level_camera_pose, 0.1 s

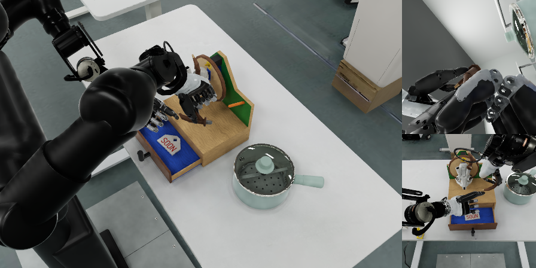R -11 782 617, -9 93 -35, 22 36 91, 13, tips -66 138 177, -68 168 195, -65 125 143, -84 131 130, -103 137 119. L -73 793 644, 88 -21 -41, 36 88 31, 24, tips 38 114 195, 41 172 209, 45 124 154, 66 127 145, 87 134 139. Camera 998, 0 81 59, 100 0 0
R497696404491593465522536591013t500500500i500500500m500500500r500500500l500500500 L482698411588479459536588531024t500500500i500500500m500500500r500500500l500500500

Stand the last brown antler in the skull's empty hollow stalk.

R497696404491593465522536591000 L488696408588478458537588531030t500501500
